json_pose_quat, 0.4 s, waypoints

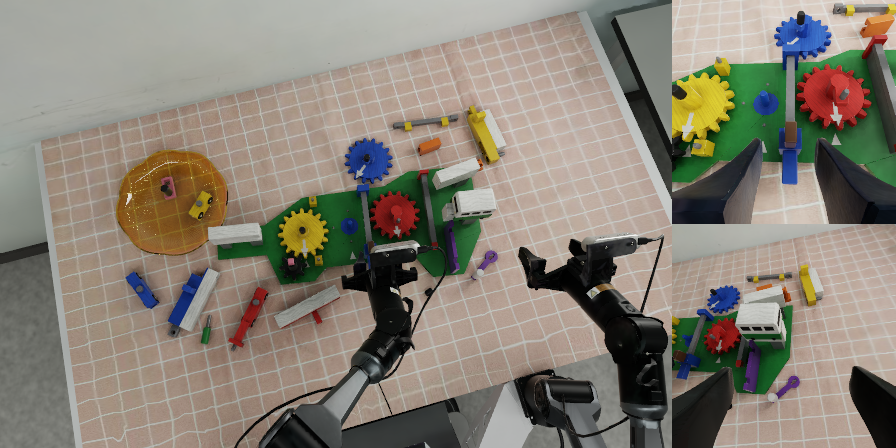R 253 -318 257, 73 2 -69, -10 -99 -14, 90. L 352 -37 108, 70 -10 -71, -15 -99 -1, 41. Camera 167 97 1180, 25 -7 -97, -27 -96 0
{"right": {"position": [0.253, -0.318, 0.257], "rotation": [0.043, -0.916, 0.071, -0.393], "gripper": 0.090}, "left": {"position": [0.352, -0.037, 0.108], "rotation": [0.025, 0.921, -0.073, 0.382], "gripper": 0.041}}

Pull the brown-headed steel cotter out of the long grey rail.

{"right": {"rotation": [0.044, -0.916, 0.071, -0.393]}, "left": {"position": [0.374, -0.042, 0.074], "rotation": [0.041, 0.917, -0.098, 0.384]}}
